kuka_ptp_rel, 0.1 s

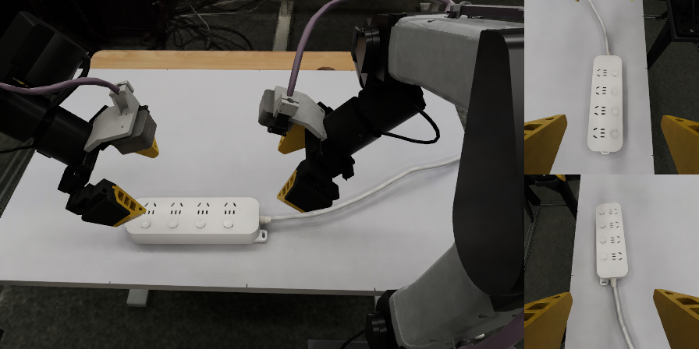R joints 5 81 54 -60 -43 -83, 223 -174 154, -3 69 -72, 100 0 -4, 82. L joints -43 82 53 -29 29 36, 201 16 159, 3 -67 -74, -100 -4 0, 93. Camera -135 -168 588, 63 5 -78, 4 -100 -3

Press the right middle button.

R: PTP_REL {A1 0.20, A2 -0.17, A3 -0.68, A4 0.31, A5 0.54, A6 0.41}
R: GRIP(93.5)
L: PTP_REL {A1 -0.35, A2 0.73, A3 -0.91, A4 0.61, A5 -0.54, A6 -0.82}
L: GRIP(94.0)
